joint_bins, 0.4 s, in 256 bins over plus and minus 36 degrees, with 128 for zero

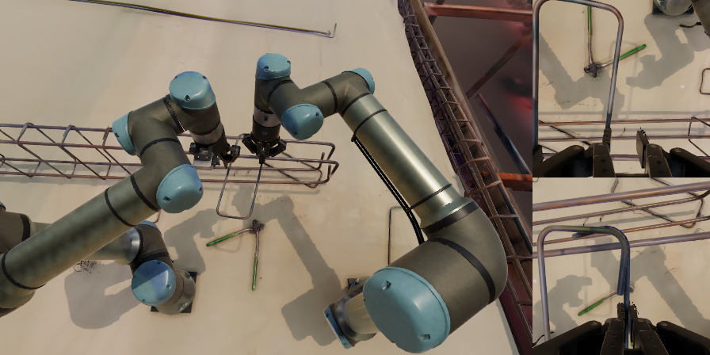R joints 120 -87 81 -82 -83 -142, 349 45 357, -9 8 -99, -13 -99 -6, 6. L joints 33 -116 102 -82 -84 -53, 311 168 387, 13 -1 -99, 5 100 0, 30. Camera -108 21 1030, 50 1 -86, 4 -100 1

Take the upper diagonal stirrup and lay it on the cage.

128 128 128 128 128 128 0 113 125 130 130 130 124 86
